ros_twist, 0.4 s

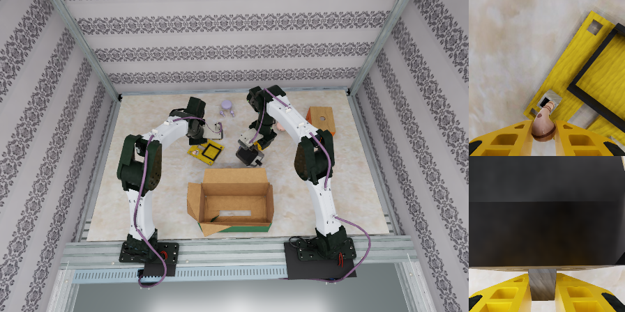R 371 -90 111, -17 13 -98, 76 65 -4, 15. L 452 133 59, 34 -17 -92, -94 -1 -35, 15. Camera -151 2 956, 49 0 -87, -2 -100 -1

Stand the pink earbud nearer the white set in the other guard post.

right_twist: {linear: {x: 0.007, y: -0.076, z: 0.045}, angular: {x: -0.78, y: -0.64, z: 0.19}}
right_gripper: {position: 0.000}
left_twist: {linear: {x: 0.000, y: -0.001, z: 0.000}, angular: {x: -0.01, y: 0.00, z: 0.00}}
left_gripper: {position: 0.012}
